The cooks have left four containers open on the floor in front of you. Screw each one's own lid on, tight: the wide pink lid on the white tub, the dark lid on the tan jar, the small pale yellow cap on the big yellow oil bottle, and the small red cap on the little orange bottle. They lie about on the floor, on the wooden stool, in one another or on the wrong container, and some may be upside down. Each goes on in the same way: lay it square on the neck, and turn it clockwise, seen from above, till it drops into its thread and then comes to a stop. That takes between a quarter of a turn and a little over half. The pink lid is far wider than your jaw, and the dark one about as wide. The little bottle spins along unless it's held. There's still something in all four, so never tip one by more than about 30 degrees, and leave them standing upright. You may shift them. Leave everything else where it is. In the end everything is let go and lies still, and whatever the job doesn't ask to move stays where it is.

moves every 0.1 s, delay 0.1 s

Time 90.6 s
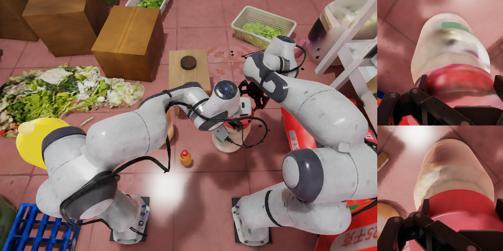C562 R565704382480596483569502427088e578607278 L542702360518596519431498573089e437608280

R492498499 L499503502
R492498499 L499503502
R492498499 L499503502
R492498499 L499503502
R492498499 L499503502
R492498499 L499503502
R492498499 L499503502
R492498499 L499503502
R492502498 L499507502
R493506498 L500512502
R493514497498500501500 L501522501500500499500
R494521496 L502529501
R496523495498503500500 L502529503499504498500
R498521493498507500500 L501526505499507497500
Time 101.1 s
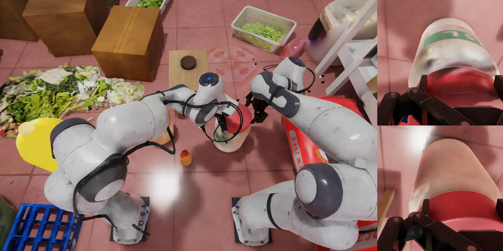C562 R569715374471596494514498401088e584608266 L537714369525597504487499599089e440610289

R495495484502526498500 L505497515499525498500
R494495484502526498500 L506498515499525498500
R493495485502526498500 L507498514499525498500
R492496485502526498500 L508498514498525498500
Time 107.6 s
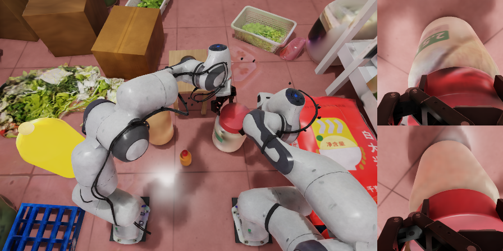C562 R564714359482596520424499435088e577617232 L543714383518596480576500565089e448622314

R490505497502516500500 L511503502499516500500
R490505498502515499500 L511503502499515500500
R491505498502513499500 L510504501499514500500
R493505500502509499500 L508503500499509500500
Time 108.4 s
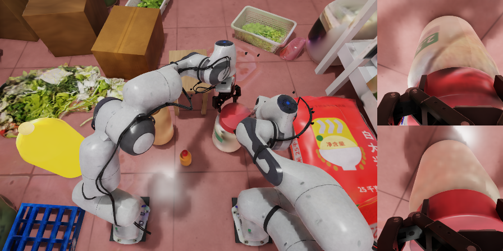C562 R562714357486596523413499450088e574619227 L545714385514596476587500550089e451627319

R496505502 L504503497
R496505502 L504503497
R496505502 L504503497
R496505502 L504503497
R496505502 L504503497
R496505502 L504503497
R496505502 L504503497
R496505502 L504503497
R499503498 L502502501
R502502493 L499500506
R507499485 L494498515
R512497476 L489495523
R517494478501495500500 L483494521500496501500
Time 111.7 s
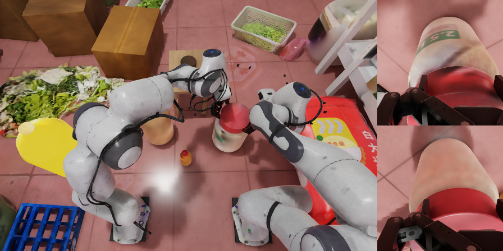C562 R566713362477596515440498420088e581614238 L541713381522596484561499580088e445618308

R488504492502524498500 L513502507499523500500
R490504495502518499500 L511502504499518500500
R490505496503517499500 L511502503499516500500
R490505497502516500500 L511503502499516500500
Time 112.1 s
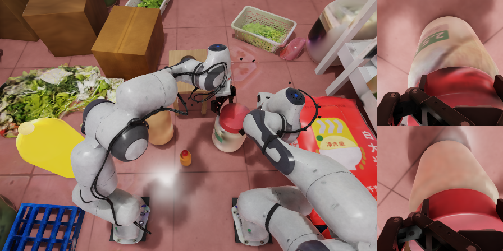C562 R564713359482596519425499434088e578617232 L543714383518596480576499566089e448622314

R490506497502516500500 L511503502499516500500
R490506498502515500500 L511504501499515501500
R491506498502514499500 L510504501499514501500
R493506500502510499500 L508504499499510501500
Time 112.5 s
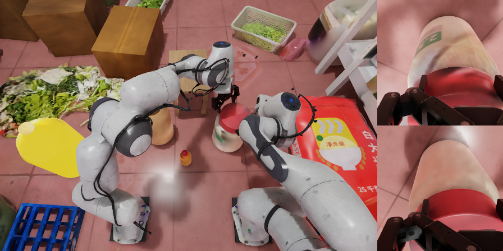C562 R562713358485596522415499447089e576618229 L545714385515596477585499553089e449625317

R495506501502506499500 L506503498499506501500
R496506502501503500500 L505503497500503501500
R497506502 L504503497
R497506502 L504503497
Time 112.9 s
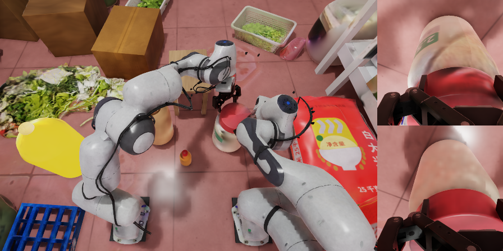C562 R561714357486596523413499450089e575619227 L545714385514596476587500550089e451627319

R497506502 L504503497
R497505502 L504503497
R497505502 L504503497
R497505502 L504503497
R497505502 L504503497
R497505502 L504503497
R497505502 L504503497
R497505502 L504503497
R497505503 L504502496
R496505503 L505502496
R496504505 L505501494
R495503506 L506500493
R494503506501503499500 L507500493500504500500
R492502506501505499500 L509500493500506500500
R490502505501510499500 L511500494500511500500
R489502504501514500500 L512500494499514500500
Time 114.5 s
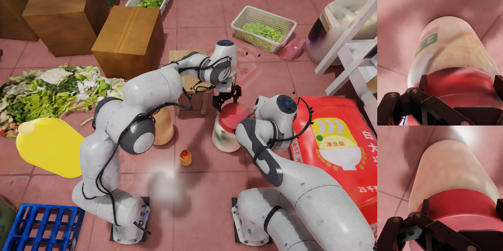C562 R561714357487596523411499454089e574620227 L546714386513596476589499546089e451628320

R488502504502516500500 L514500494499517501500
R488502504502517500500 L514500494498518501500
R490502504502515500500 L513500493498516501500
R491502505502512500500 L511500492498513501500
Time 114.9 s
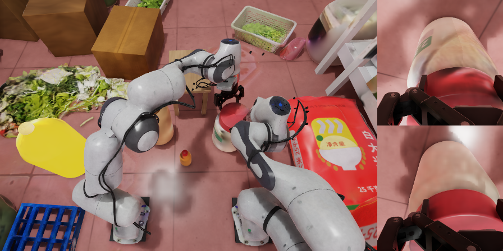C562 R559714356491597524406499467088e571620226 L548714387509596475595499532089e453631322

R500500500500500500500 L500500500500500500500
R500500500500500500500 L500500500500500500500
hold
hold
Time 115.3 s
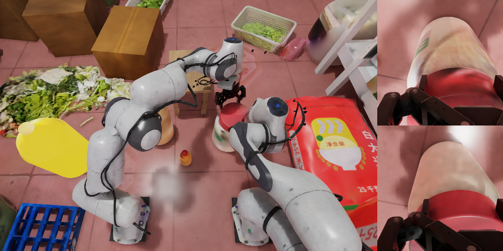C562 R558714356491597524404498471088e571621225 L549714387508596474596499529089e455633324

R503499495 L498499504
R504498491 L497498508
R508497483502497500500 L493496516499498501500
R512494476503496499500 L490495523499497501500
R517491481504490499500 L483495519499491501500
R520489487504484499500 L477496512499485502500
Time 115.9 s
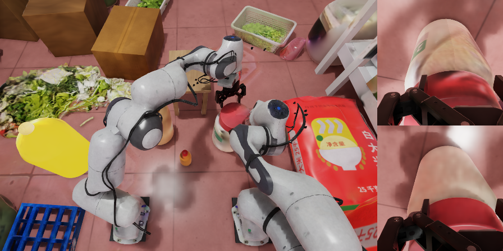C562 R559715352490597524405498468088e571623222 L549714391510596474595498531088e455634325

R523491497503479499500 L473496502499479502500
R524493504502475499500 L471496493499475502500
R524495509501474498500 L467495486500473502500
R523496513499473498500 L463494481501473503500
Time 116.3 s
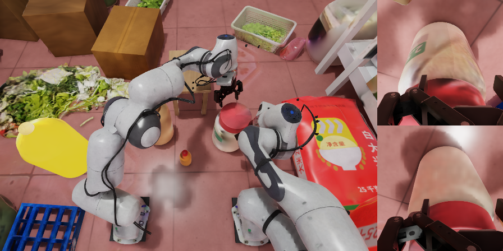C562 R563713351484595525413499451088e574626219 L548714393516595475588498548088e453633325

R522497517498473497500 L461493478501473504500
R521497521498472496500 L461494477501472504500
R521498523497472496500 L462495477501472503500
R521498523497474496500 L465496477501473503500
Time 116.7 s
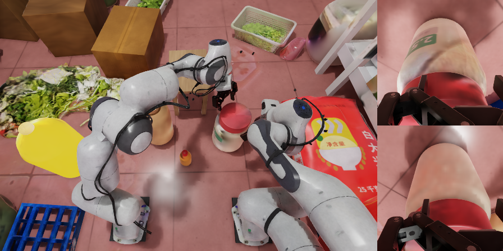C562 R566713355477595522432500427088e580621225 L544713389522596480570499572088e448624317

R519498519496480496500 L469497479500479502500
R519498517497483496500 L473496480500482502500
R518498515497484495500 L476496483500484501500
R518498514498485495500 L478496486500484501500
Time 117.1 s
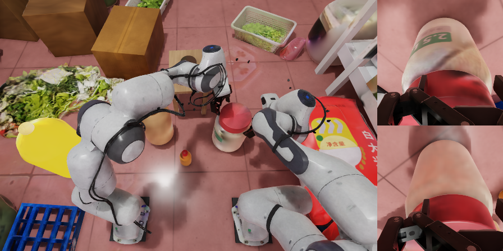C562 R568713359473595517446500416088e584616234 L540713384523596484556500583088e445619310

R518498513498486496500 L479496487500484501500
R518498513498486496500 L480496487501484501500
R518498513498486496500 L480496487501484501500
R518498510498489496500 L482496489501488501500
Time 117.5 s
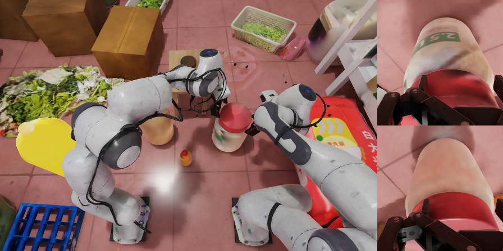C562 R568713362471595514457501410088e585614239 L539714382525596487544501590088e443616306

R517499508498493496500 L483495491501492501500
R517499506498495496500 L484495494501495501500
R517499504498497496500 L485495495501496500500
R516498504498497496500 L485496496501497500500
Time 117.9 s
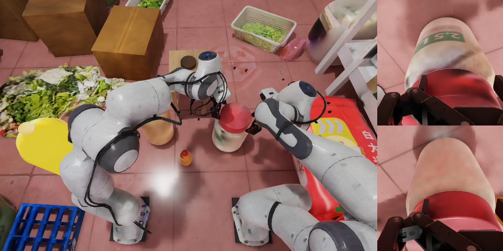C562 R569713363471595513461500408088e586613241 L538714380525596488540501592088e443615303

R516498503498497496500 L485496496
R514498504498498497500 L485495497
R509499503 L488496498
R504501502 L492497499
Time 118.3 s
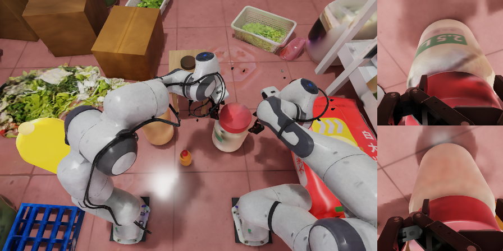C562 R572712363473596511463500407088e586613242 L536713380526596489538500593088e442614302

L498499499
hold
L503502501
L503503501
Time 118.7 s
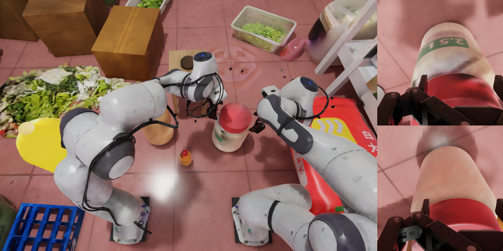C562 R573713364474596510463499407088e586612244 L534712379525596490537500593088e441613299

L502502502
L502502502
L502502502
L502502502
L502502502
L502502502
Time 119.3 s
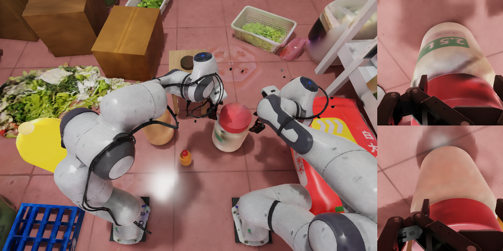C562 R573713364474596510463499407088e586612244 L534712379525596490538500593088e441613299

L502501502
L502500502
L502499502
L502498502
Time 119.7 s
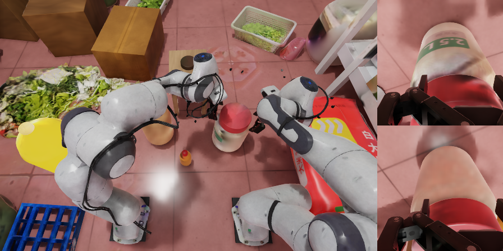C562 R573713364474596510463499407088e586612244 L534713379525596490538500593088e441613300

L501498501
hold
hold
hold
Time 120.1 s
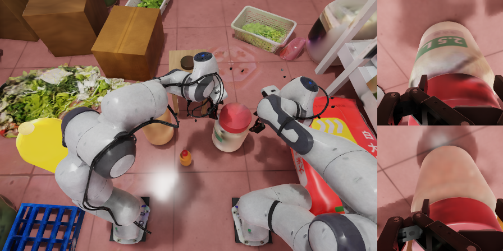C562 R573713364474596510463500407088e586612244 L535712380526596490538499593088e441614300

hold
hold
hold
hold
hold
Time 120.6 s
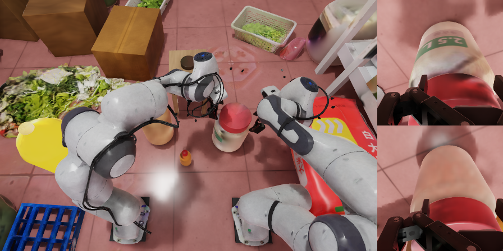C562 R572713363474596510463500407088e586612244 L535712379526596490538500592088e441614300

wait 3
R502499503501497499500 L499499498499496500500
R504499505501493499500 L498499497499492500500
R506499510501486499500 L496499492499484501500
R508498516501479499500 L493498487500478501500
R509499521500474500500 L491498481501473501500
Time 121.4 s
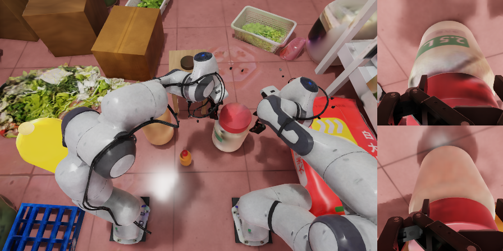C562 R573712364474596510472503404088e587612245 L535713379526596490528502596088e441613299

R510501526498472499500 L489497475502472501500
R508504529497471498500 L489496472503471501500
R507506532496471498500 L489496471503471500500
R504507532496471497500 L491496471503471500500
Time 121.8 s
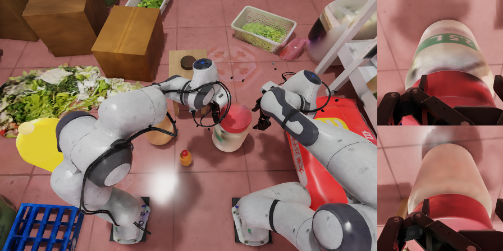C562 R574711368471596505499505400088e588611252 L535713374527596497501503600088e440611293

R502506532496471497500 L493497472503471500500
R499506531496471498500 L495497474503471501500
R497505531496471499500 L496498475503471501500
R495504530496471499500 L497498478504471502500
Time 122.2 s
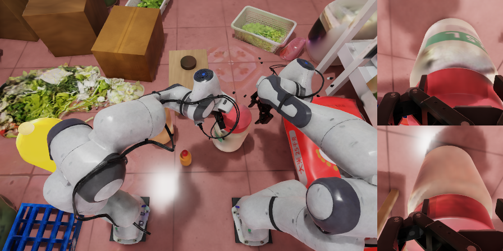C562 R574711374474596496527503404088e587608264 L536712367527596503473505596088e438609286

R493504530497471500500 L497498479504472502500
R490505529497472500500 L499498481504472502500
R489505528497472500500 L500498482504472502500
R488505522497477500500 L502497488505477502500
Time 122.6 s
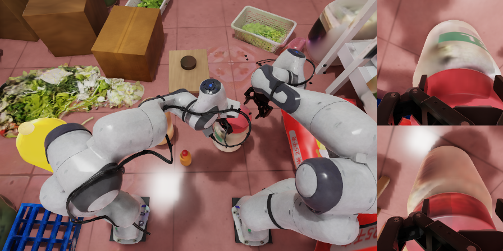C562 R571711380477597489553502415088e583607274 L539713361524597510447504584088e438609283

R487505517497482500500 L503497494505482501500
R487505509497488501500 L504497502505489500500
R486504502497493501500 L506497509504494500500
R487503499498496501500 L507498512504497500500
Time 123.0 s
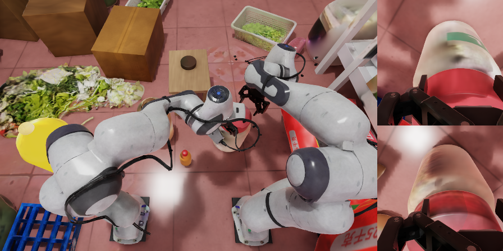C562 R568712381480597485564501423088e581607279 L540712359521597514436503577088e438609282

R487503498498497501500 L509499512503498500500
R490504497498499501500 L507501511502499500500
R491504496498500502500 L506502510502501500500
R493504493498507502500 L504501512503508500500
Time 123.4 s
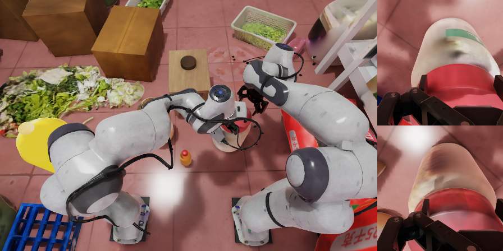C562 R567711381480597485564501424088e581607278 L541712360521597515434502576088e439609283

R494504491498513502500 L501502515503514500500
R496504488498518502500 L500502517502520499500
R498504486499521503500 L500501518501523498500
R498504486500522503500 L501501518501524498500
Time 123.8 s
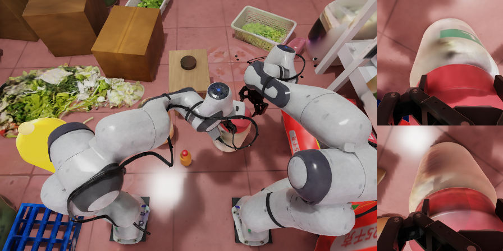C562 R568712380479597485554499416088e582607277 L540712362521597513445501584089e439609284

R498504485501523503500 L502501518501524498500
R497503485501523503500 L503501518501523498500
R497503485501524502500 L504501518501523498500
R496503486501524502500 L505501518501523498500
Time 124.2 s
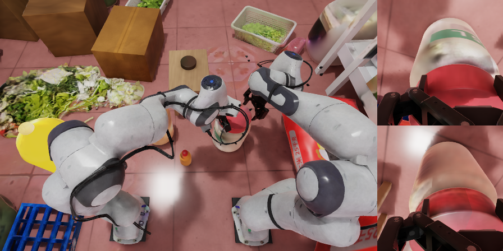C562 R569712376475597492529499404088e585608269 L538712366524597507470501596089e439609287

R496503486501523502500 L506501517501524498500
R495503486501523502500 L507501517500524498500
R495503486501523502500 L507501517500524498500
R494503486501523501500 L508501516500523498500
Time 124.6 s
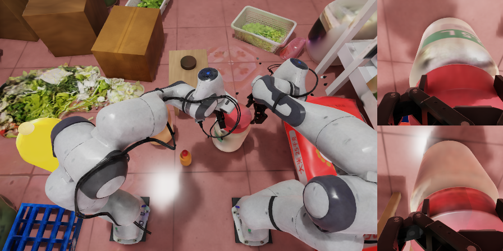C562 R569712372474596499505500400088e587608261 L537712371525597501495500600088e439610291

R494503486501523501500 L509501515500523498500
R493503486501524501500 L510501514499523498500
R492503486501524501500 L511501514499524498500
R491504486501524501500 L512502513499524498500
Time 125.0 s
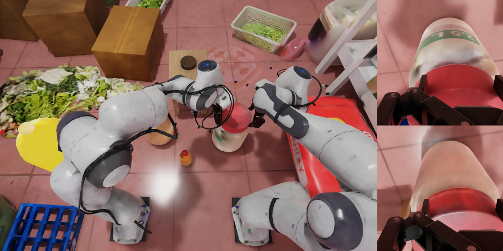C562 R570712369474596505481500402088e586610252 L537712375525597495519501598088e441612296

R489504487501524501500 L513502513499524498500
R488504487501524501500 L514503512499524498500
R487504489501522501500 L516503511500523498500
R487503492501517502500 L516503509500518498500
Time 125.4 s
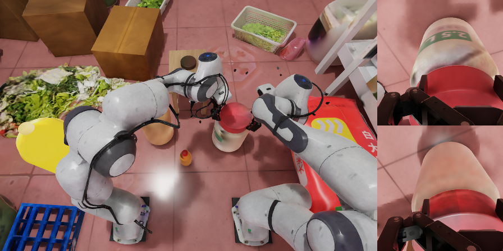C562 R569712365477597512458501409088e585612244 L538712378524596487541502591088e442615302

R486504492501516502500 L515504507501517499500
R485503493501516502500 L513503508501517500500
R489502495501515502500 L513503507501516500500
R491501495501514502500 L513503507501515500500
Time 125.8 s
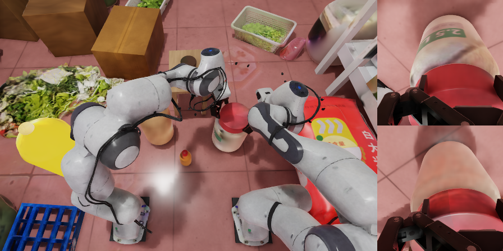C562 R567713363480597515444501417088e583614239 L539712380522596483556502583089e443617307

R491501496501513503500 L513503506501514500500
R492501497501509503500 L512503505502510500500
R492501499501506503500 L511503503502506500500
R492501500501503503500 L510503502502504500500
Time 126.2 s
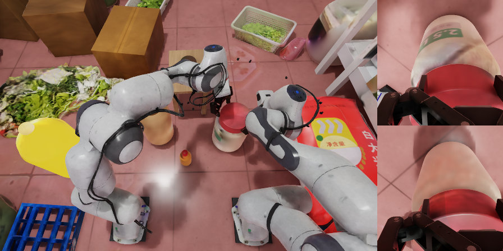C562 R566713361481597518436502423088e582615236 L540712381521596480563502577089e444619310

R493501500501501503500 L510503501502503499500
R493501500 L509503501502502499500
R493501500 L509503501502502499500
R493501501 L509503501
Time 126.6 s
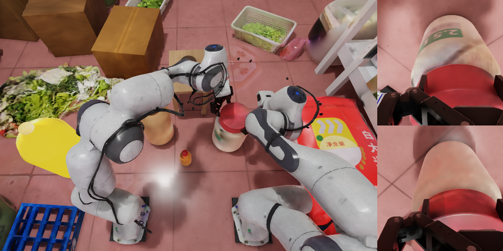C562 R566713361481596519435502424088e582615235 L540712381520596480564502577089e445619311

R493500501 L509503501
R494500501 L509503501
R494500501 L509503501
R494500501 L509503501
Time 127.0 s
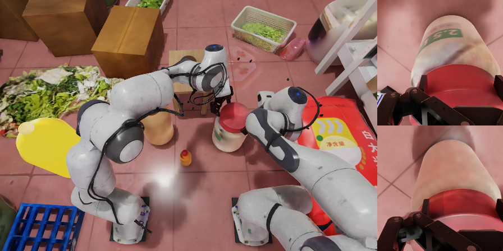C562 R566713361480596519434501425088e581616235 L540712381520596480564502577089e445620311

R494500501 L509503501
R494500501 L509503501
R494500501 L509503501
R494500501 L509503501
R494500501 L509503501
R494500501 L509503501
R493500500500503501500 L511503502501506499500
R491500498500507501500 L512503504501510499500
R489500497500512501500 L515503505501515499500
R488500496500516500500 L516503505501517499500
R490500497501512500500 L514503503500513500500
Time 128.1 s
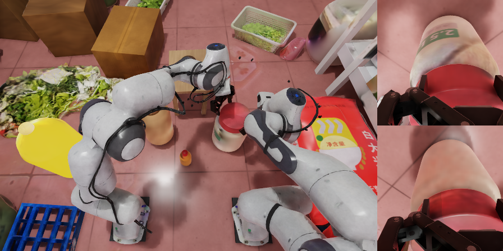C562 R565713360481596520429500430088e580616233 L542712383519596480571501570088e445621313

R491499498501512500500 L513503501500512500500
R492499499501512501500 L513502501500512500500
R493499500501510501500 L512502500500509500500
R495498501501506501500 L510502498500506500500
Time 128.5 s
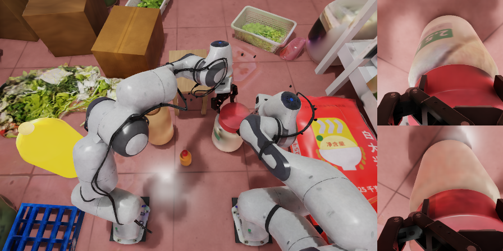C562 R563714359484596522421501439088e578618230 L543712385517596478579500561088e447624317

R497498502501503501500 L509502497
R498498503 L508502496
R498498503 L508501496
R498498503 L508501496
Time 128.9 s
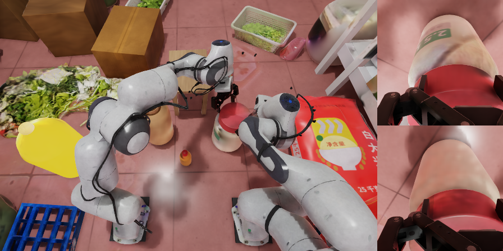C562 R562714359484596523419501441088e577618229 L544713385516596477581501558088e448625318

R498498503 L508501496
R498498503 L508501496
R498498503 L507501496
R498498503 L507501495
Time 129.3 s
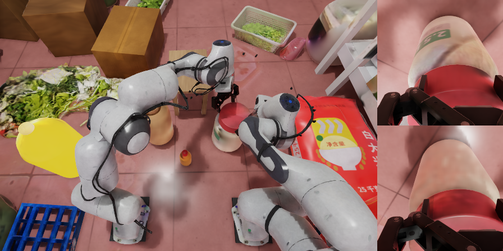C562 R562714358484596523419500442088e577618229 L544713385515596477582501558088e448625318

R498498503 L507501495
R498498503 L507501495
R498498503 L507501495
R499497501 L506500497
R501497499 L504500499
R503494494 L501497504
R506491488 L498495509
R509480485 L495486513
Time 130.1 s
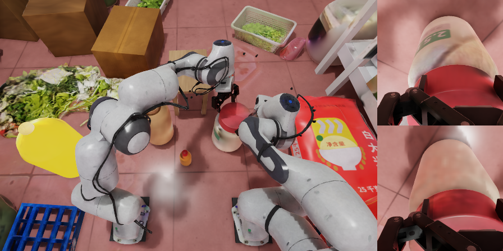C562 R562713358484596523418501442088e577619228 L544713385515596477582501557089e448626319

R511471481 L492478518
R512463480 L489463520500498499500
R514458482 L486453520501497500500
R515464486 L480451522501492502500
